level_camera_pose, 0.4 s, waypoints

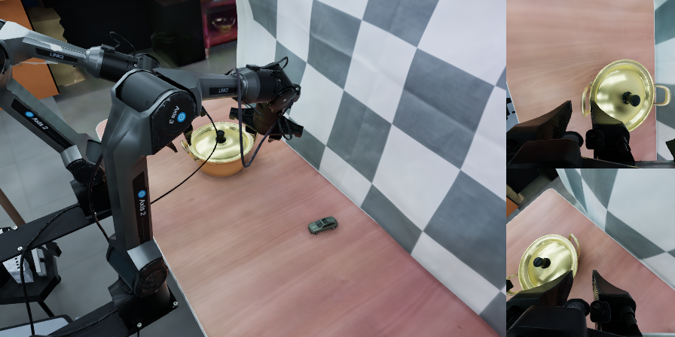R 24 516 692, -7 86 50, 97 18 -18, 33. L -177 546 695, 15 95 26, 87 -25 42, 33. Camera 645, 0 67 74, 100 0 0
R506629423493586550597518482033 L456637424515595526587475542033

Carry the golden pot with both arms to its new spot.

R506629423493586550597518482032 L456639425516595526587474541032
